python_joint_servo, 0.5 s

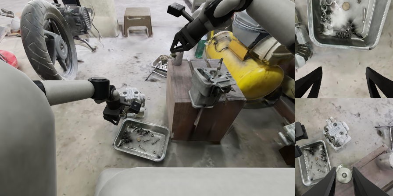R joints -52 37 -30 -112 44 72 -28, 564 -34 455, 33 53 -78, 84 -53 -1, 23. L joints -53 52 -75 -102 -10 30 -57, 452 200 176, -1 -2 -100, -98 18 1, 63. Torso joints 0. Base. Camera 66 61 723, 68 1 -73, 1 -100 -1
right.servo_j([-0.906, 0.638, -0.530, -1.957, 0.772, 1.263, -0.497])
right.gripper.move(0.023)
left.servo_j([-0.919, 0.916, -1.305, -1.772, -0.179, 0.518, -0.999])
left.gripper.move(0.063)
torso.move(0.000)
base.move(0.000, 0.000, 0.000)

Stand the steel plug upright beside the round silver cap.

right.servo_j([-0.923, 0.695, -0.503, -1.865, 0.732, 1.213, -0.564])
right.gripper.move(0.012)
left.servo_j([-0.920, 0.886, -1.344, -1.776, -0.227, 0.518, -0.998])
left.gripper.move(0.064)
base.move(0.000, 0.000, 0.001)
